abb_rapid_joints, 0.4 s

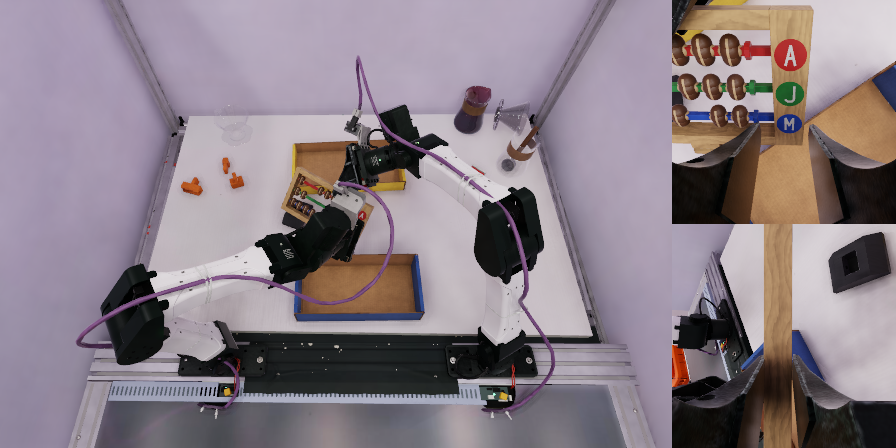R joints 28 114 96 -30 -50 15, 354 39 190, 2 89 -45, 56 -38 -73, 20. L joints -58 75 52 -11 -22 -15, 246 18 161, 71 -47 -52, -54 -84 1, 38. Camera -179 25 966, 49 2 -87, 1 -100 -2
T_ROB_R: MoveAbsJ [28.4,113.6,96.4,-29.5,-49.9,15.0], vmax, fine, tool0;
T_ROB_R: g_MoveTo 20.1;
T_ROB_L: MoveAbsJ [-58.3,75.0,51.7,-11.5,-21.6,-14.5], vmax, fine, tool0;
T_ROB_L: g_MoveTo 38.3;

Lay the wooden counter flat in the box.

T_ROB_R: MoveAbsJ [28.1,113.7,96.3,-29.1,-48.8,15.2], vmax, fine, tool0;
T_ROB_R: g_MoveTo 7.7;
T_ROB_L: MoveAbsJ [-57.8,76.2,52.1,-9.1,-20.3,-13.7], vmax, fine, tool0;
T_ROB_L: g_MoveTo 38.1;
